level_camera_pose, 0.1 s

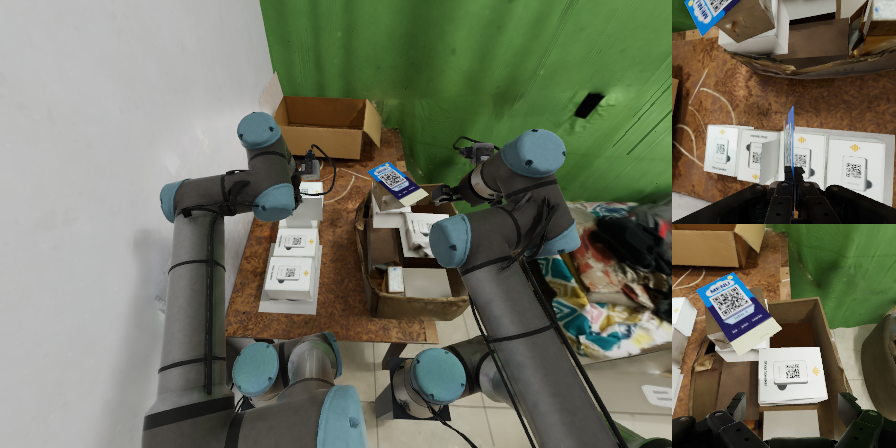R 302 534 488, 1 88 47, 100 2 -6, 87. L -122 570 542, 8 94 32, 2 32 -95, 3. Camera 962, -2 78 62, 100 2 0
R576633372501588547600502494087 L469642386508594532502532405003

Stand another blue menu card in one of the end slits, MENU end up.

L456656382506600503497503400000
